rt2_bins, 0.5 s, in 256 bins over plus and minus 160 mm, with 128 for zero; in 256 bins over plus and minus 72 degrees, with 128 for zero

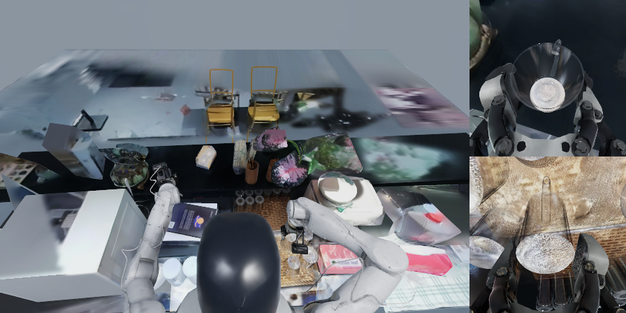R 377 -282 153, -7 1 -100, 10 99 1, 71. L 697 361 258, 86 27 -44, 30 -95 0, 68. Camera -45 -8 1196, 68 -1 -73, -3 -100 -1

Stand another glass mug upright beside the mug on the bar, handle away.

0 128 134 154 128 127 128 209 113 123 137 128 128 128 78
